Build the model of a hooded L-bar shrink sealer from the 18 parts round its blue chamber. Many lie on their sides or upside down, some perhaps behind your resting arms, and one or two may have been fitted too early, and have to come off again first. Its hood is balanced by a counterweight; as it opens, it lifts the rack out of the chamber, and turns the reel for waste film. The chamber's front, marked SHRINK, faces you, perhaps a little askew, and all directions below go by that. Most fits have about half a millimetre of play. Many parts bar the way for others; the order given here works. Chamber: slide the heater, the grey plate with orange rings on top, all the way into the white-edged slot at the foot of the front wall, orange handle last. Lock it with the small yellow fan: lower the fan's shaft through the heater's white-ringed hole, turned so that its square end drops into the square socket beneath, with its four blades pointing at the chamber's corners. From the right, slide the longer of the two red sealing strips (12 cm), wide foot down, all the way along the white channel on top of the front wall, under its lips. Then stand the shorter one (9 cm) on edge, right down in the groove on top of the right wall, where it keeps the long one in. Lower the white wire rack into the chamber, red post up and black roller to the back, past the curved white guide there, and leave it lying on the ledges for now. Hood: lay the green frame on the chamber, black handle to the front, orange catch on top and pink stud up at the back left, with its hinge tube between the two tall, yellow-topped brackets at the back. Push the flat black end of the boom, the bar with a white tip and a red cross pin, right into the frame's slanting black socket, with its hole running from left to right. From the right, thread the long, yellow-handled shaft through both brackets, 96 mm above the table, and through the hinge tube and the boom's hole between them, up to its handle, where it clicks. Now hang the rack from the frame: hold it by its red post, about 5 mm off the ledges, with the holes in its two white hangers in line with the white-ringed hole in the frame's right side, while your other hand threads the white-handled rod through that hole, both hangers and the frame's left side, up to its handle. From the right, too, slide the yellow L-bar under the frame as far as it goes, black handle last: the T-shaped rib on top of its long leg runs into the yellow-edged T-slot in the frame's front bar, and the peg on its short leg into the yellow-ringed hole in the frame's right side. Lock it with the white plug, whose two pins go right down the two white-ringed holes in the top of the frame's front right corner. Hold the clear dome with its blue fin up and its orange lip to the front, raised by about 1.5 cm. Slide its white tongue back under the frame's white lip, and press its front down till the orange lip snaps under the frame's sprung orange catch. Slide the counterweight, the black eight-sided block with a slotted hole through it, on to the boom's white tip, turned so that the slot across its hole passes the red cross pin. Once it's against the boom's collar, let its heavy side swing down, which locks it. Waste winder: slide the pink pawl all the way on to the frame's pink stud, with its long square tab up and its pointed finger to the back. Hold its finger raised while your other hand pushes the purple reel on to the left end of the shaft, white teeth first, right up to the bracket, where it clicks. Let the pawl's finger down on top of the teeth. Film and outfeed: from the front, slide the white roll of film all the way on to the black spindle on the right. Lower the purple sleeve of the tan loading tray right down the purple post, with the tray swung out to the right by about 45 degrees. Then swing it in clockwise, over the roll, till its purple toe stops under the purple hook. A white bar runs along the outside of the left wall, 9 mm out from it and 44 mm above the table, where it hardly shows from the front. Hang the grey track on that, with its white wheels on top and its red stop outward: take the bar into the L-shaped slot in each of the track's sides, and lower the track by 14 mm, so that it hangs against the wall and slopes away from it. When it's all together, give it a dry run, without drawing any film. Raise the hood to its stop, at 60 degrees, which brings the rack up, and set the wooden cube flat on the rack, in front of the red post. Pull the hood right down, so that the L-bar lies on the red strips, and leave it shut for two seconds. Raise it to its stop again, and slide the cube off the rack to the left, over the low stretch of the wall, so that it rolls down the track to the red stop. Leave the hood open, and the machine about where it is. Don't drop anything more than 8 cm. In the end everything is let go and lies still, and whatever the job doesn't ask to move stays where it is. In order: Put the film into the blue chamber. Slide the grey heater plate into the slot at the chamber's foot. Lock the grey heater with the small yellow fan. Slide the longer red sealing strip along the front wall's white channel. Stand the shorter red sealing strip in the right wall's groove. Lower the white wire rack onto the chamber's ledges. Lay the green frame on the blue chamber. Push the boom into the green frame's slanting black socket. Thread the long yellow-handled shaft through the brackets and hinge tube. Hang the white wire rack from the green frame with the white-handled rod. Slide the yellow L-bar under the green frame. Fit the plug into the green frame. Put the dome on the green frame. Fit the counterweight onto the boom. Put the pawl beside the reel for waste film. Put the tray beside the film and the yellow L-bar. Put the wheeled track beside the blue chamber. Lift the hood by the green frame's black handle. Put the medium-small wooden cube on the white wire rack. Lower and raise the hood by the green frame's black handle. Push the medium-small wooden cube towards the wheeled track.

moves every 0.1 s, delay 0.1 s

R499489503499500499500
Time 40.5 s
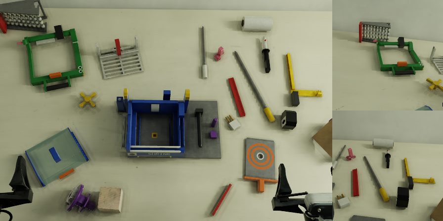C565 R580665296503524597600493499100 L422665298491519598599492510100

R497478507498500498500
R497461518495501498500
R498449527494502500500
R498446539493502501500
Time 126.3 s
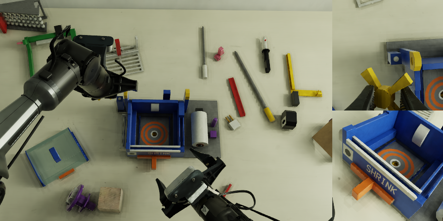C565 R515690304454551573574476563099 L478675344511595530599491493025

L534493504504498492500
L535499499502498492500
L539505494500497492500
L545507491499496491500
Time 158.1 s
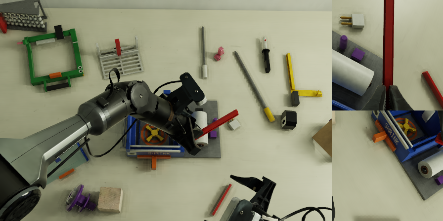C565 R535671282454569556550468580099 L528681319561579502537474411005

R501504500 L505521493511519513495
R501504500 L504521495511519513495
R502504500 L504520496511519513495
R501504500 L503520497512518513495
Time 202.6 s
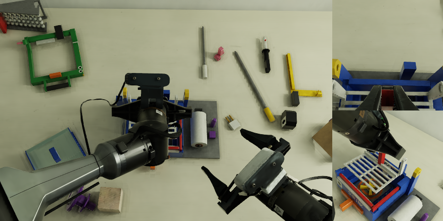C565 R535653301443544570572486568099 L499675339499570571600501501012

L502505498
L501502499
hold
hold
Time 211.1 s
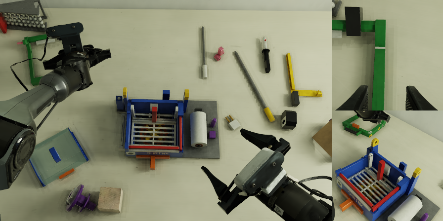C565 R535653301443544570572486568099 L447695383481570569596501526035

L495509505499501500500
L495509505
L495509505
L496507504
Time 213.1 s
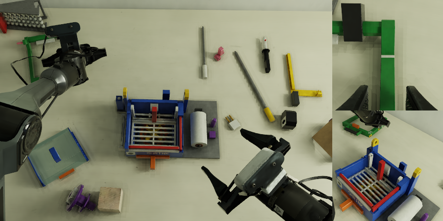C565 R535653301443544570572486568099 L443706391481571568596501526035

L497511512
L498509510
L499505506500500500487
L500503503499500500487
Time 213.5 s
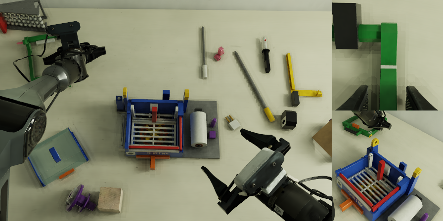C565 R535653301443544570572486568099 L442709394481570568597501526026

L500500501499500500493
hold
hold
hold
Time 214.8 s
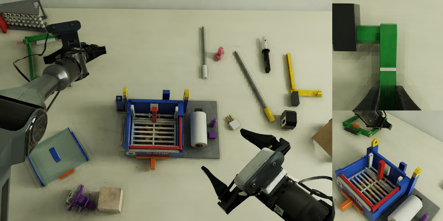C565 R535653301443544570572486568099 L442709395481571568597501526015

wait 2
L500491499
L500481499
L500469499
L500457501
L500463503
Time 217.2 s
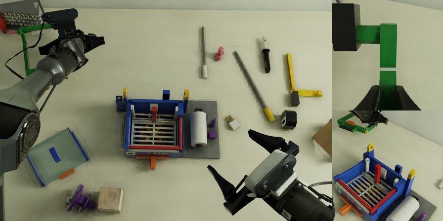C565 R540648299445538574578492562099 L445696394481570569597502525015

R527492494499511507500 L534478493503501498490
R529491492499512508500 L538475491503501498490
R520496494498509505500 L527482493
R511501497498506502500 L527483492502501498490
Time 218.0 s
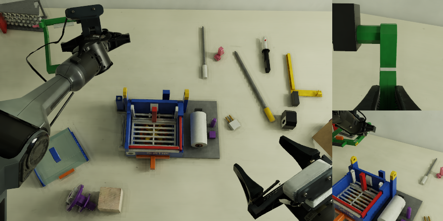C565 R549644297451533581586501552099 L464683388486566573598498520015

R500502499 L539481479501501497490
L537484476501501498490
L535485475500501499490
L535486473500501498490
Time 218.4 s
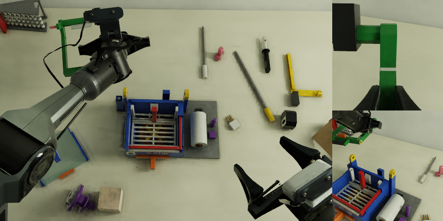C565 R549645297452534581586500551099 L477677382491565576599495516015

L523491481
L523492480499500499490
L526493477499501499490
L530491473499502499490
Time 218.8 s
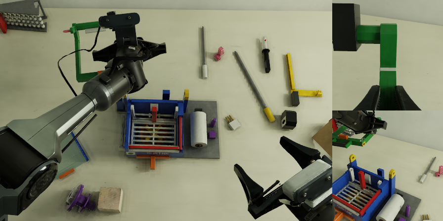C565 R549645297451534581586500551099 L487673374493564576599495513015

L523493479
L524495477499502500490
L526497473499502500490
L529497469499503501490
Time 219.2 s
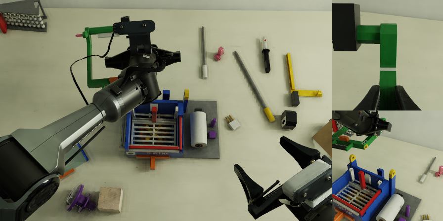C565 R549645297451534581586500551099 L496670367497564576599494509015

L522498476
L521500476498502501490
L522503473498502502490
L525504468497503502490
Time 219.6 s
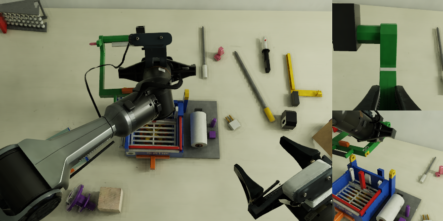C565 R549645297451534581586500551099 L504670359500565576600496504015

L519504475498502501490
L518507472497501501490
L518512468496500502490
L519514464495500503490
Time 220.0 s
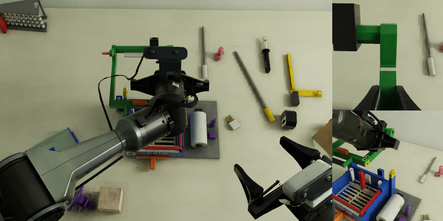C565 R549645297451534581586500551099 L510671350502566575600497500015

L515512472496500502490
L512515475496499502490
L509518476496499503490
L506520477496498503490
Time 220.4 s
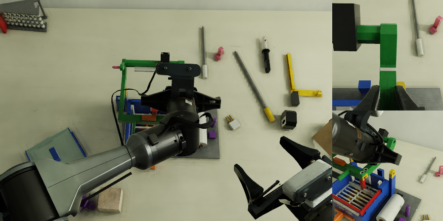C565 R549645297451534581586500551099 L515673343502568573600498499015

L505521479496498503490
L505518481496498503490
L502518487497498502490
L500517491498498502490
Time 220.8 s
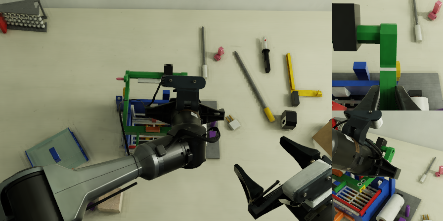C565 R549645297451534581586500551099 L517677338501570572600499499015

L499517494498498502490
L500517496
L501516496
L501516496
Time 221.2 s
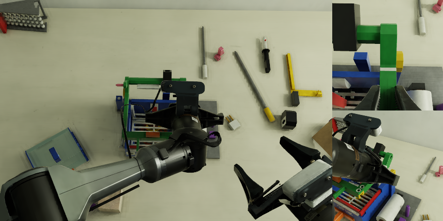C565 R549645297451534581586500551099 L516680337500571571600500500015

L501512496
L502509497
L501507497
L501506498
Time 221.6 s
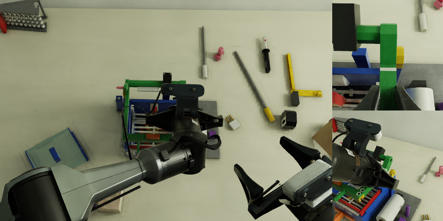C565 R549645297451534581586500551099 L517681337500571571600500500015

L501506498
L501506497
L501505498
L500502499
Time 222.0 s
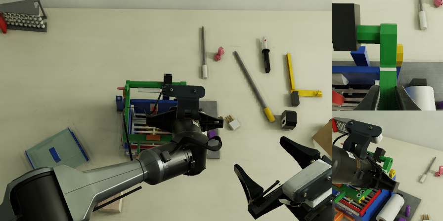C565 R549645297451534581586500551099 L517683337500571570600500500015

hold
hold
hold
R500500500500500500500 L498501500
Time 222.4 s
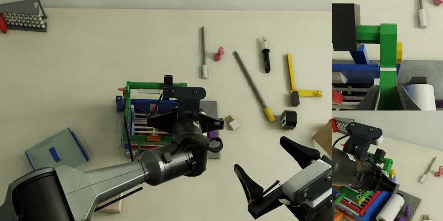C565 R549645297451534581586500551099 L517683336499571570600501500015

L499503500
L499506500
L498509500
L499509499501500500490
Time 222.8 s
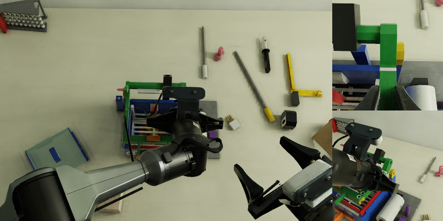C565 R549645297451534581586500551099 L516684337498570571600501501015

L500509499
L501511500
L501512500
L501514500
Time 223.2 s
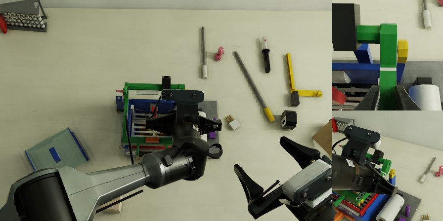C565 R549645297451534581586500551099 L516684336498569573600502501015

L502516499
L502516499
L500500500500500500490
L500500500
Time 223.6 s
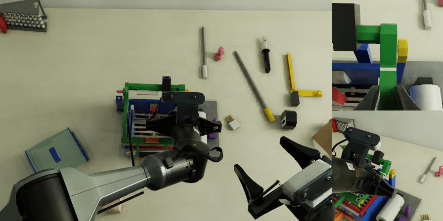C565 R549645297451534581586500551099 L516685336498568573600503501015

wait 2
L501498500
L501495499
L501495499
L501495499
L501495500
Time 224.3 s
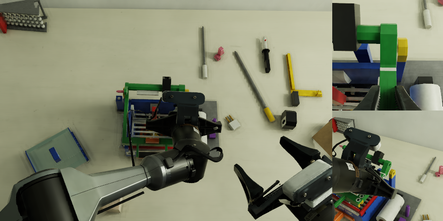C565 R549645297451534581586500551099 L516685336498568573600503500015

L501495500
L500495500
L500497500
hold
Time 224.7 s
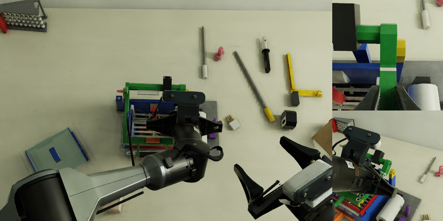C565 R549645297451534581586500551099 L516684336498568573600502500015

hold
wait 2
L499502502499500500490
L499504503498499499490
L499507503
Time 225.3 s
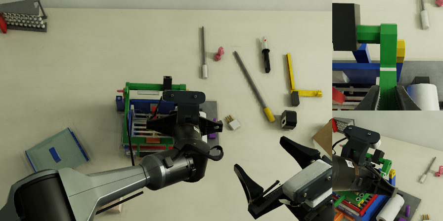C565 R549645297451534581586500551099 L516684336498569572600502500015

L499510503
L500512502
L500514501
L500516501
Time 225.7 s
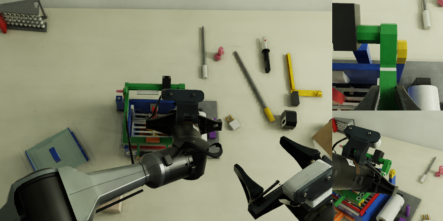C565 R549645297451534581586500551099 L516684337498569572600501502015

L500518501
L499521500
L500500500500500500490
hold
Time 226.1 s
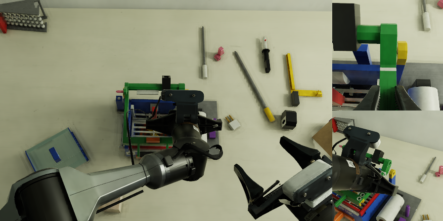C565 R549645297451534581586500551099 L516684337498568573600501502015

hold
L501502500
L501502501
L501502501
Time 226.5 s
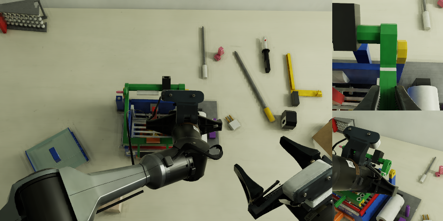C565 R549645297451534581586500551099 L516684337498569573600500502015

L500498501
L500495501
L500495500
L500496500
L499497501
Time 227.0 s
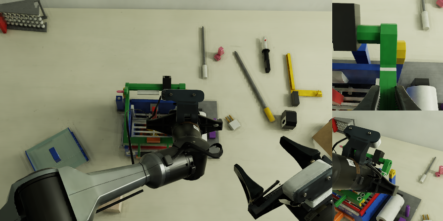C565 R549645297451534581586500551099 L517684337499569572600500501015

L499498500
L499498500
L499498500
L499498500
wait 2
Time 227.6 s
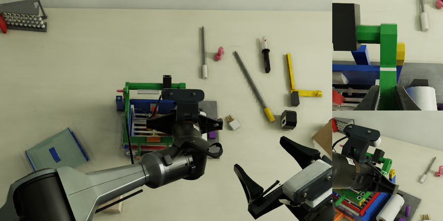C565 R549645297452534581586500551099 L517683337499569572600500501015

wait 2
L499502500
L499504500499501501490
L499507500
L499510500
L500511500
L501513499
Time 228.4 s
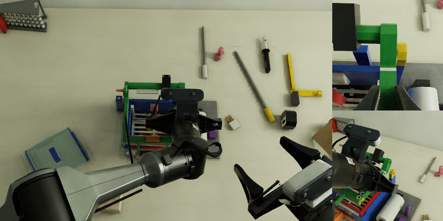C565 R549645297452534581586500551099 L516684337499569572600501501015

L501515500
L501515500
L501518500
L500521499
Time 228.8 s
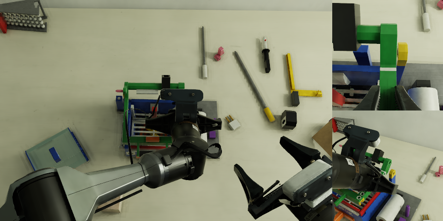C565 R549645297452534581586500551099 L516684337499568573600500502015

L500521499
L500500500500500500490
hold
hold
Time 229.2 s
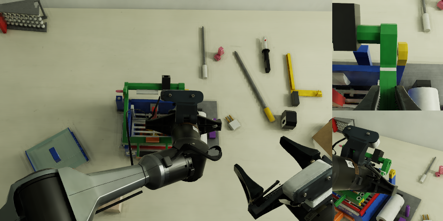C565 R549645297452534581586500551099 L516684337499568573600500502015

L501502500
L501499500
L500496500
L500496500
L501497500
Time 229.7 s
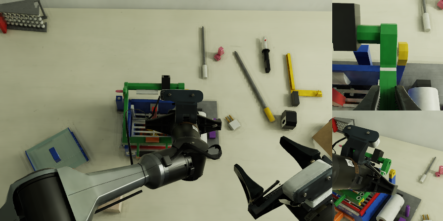C565 R549645297452534581586500551099 L516684337499568573600500502015

L501498500
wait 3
L501501499
L502502498499501501490
L502505498
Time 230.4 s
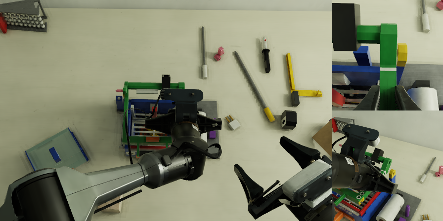C565 R549645297452534581586500551099 L516683337499569573600500501015

L502508497498502501490
L502509497
L502512498
L501514498
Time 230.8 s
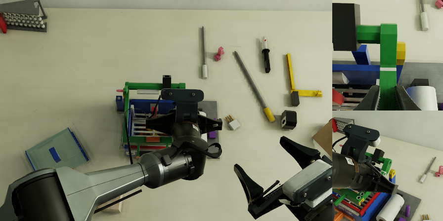C565 R549645297452534581586500551099 L517684337500569572600500501015

L500515498
L500516499
L500516499
L500514500
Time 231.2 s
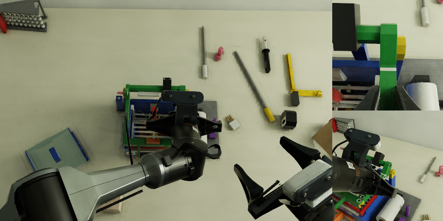C565 R549645297452534581586500551099 L517686336500570572600500500015

L500514500
L500514500
L499513499
L499513499
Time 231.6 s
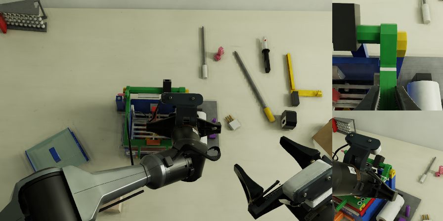C565 R549645297452534581586500551099 L517689336500570572600500500015

L500514499
L500512500
L500510499
L499508499
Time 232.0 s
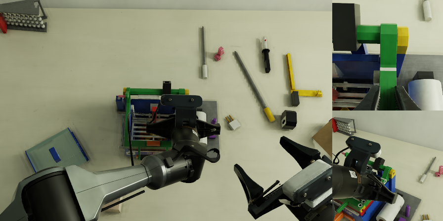C565 R549645297452534581586500551099 L517690336500570572600500501015

L499507499
L499507499
L500507499
L500506499
L500504499
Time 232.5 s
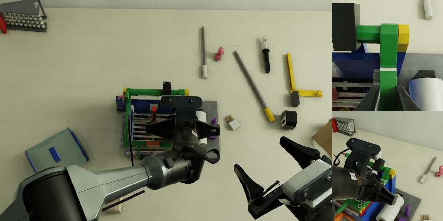C565 R549645297452534581586500551099 L517691336500570572600500500015

L500503499
L500503499
L500502499
L500502499
L500502499
L500502499
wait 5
L500501500500499500515
L500501500500499500515
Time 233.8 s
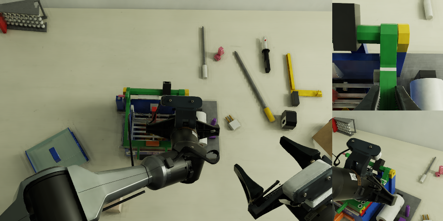C565 R549645297452534581586500551099 L516692336499570572600501500022

L500501500500500500512
L500497500
L500496500
L501496501
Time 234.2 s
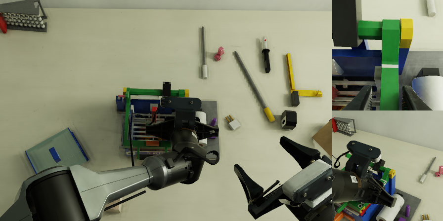C565 R549645297452534581586500551099 L516693336499570572600501500028

L501496501
L501496501
L501496501
L501497500
L501498500
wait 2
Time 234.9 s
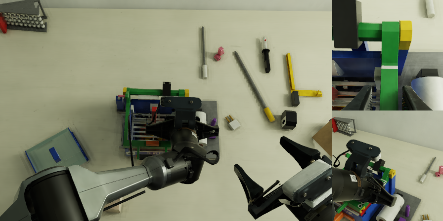C565 R549645297452534581586500551099 L516692336499570572600501500028

hold
L500496495
L501492490
R498498508498502498500 L497481482
R496496516497504496500 L493474475498500501500
R495495515497504497500 L491480479
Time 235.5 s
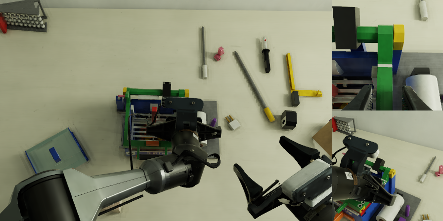C565 R549645299454537581587499550099 L517684332502569572600499498028

R495496525495506496500 L482481486496501501500
R495497534493508494500 L473480491495503501500
R495498540492508494500 L469478492494504501500
R495500542492507495500 L467477494494505499500
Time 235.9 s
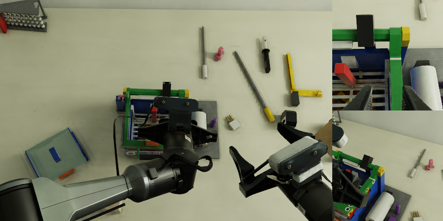C565 R548645309464547581591496542099 L509676328504572570600500494028

R497503544493507496500 L466478493494506498500
R498505545492508496500 L466479492494507498500
R499503534495506497500 L476486493495505498500
R501505533495505498488 L476486492497505498500
